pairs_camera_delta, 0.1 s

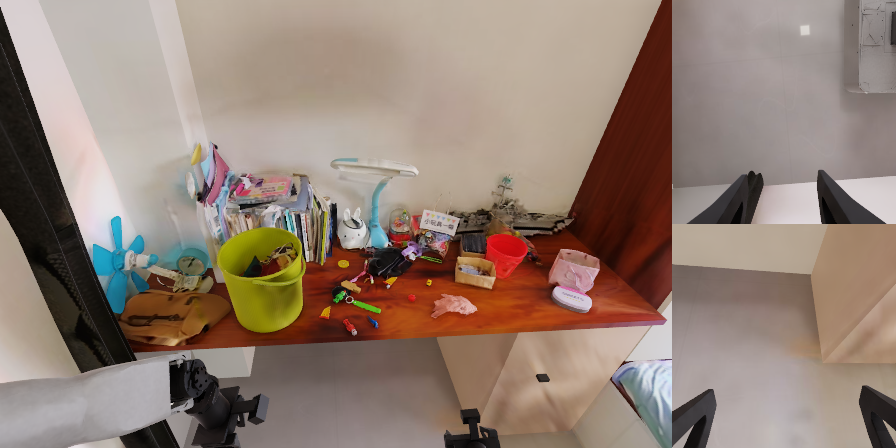R 357 579 921, 7 5 100, 99 -13 -6, 89. L -203 437 686, 30 80 52, -3 56 -83, 42. Base. Head 0 33. Camera 883, -1 -83 -55

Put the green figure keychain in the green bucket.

R: position x=+0 y=+0 z=+0 rotation rx=+0.0 ry=+0.1 rz=+0.0 | L: grip=-1 | base forward=+10 left=-2 turn_left=-0.7
